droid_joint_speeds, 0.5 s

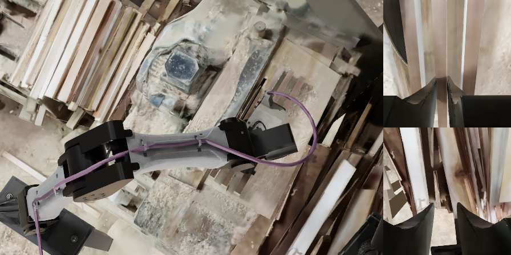R joints 12 69 65 -56 9 16, 265 -273 514, 51 -6 -86, -11 -99 0, 29. L joints -45 126 96 -44 -18 -43, 342 2 363, 40 2 -91, 0 -100 -2, 12. Camera 73 -29 1392, 25 15 -96, 52 -86 0

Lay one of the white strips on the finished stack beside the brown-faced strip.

[0.00, 0.00, 0.00, 0.00, 0.00, 0.00, 0.66, 0.12, -0.33, -0.03, -0.13, 0.02, 0.10, 1.00]
